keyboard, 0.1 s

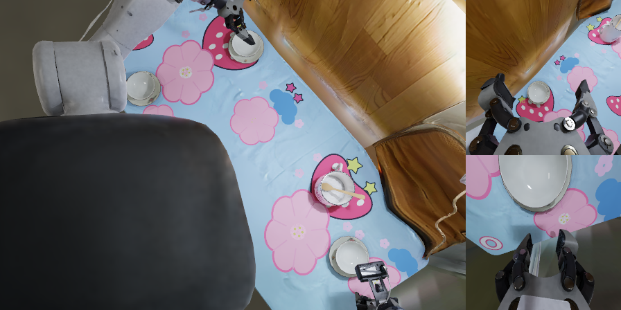R 362 975 -216, -3 98 19, 99 0 16, 51. L 67 804 488, 79 60 -13, -17 1 -99, 121. Camera 1034, 0 99 17, 100 0 0

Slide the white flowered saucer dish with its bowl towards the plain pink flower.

R> x1
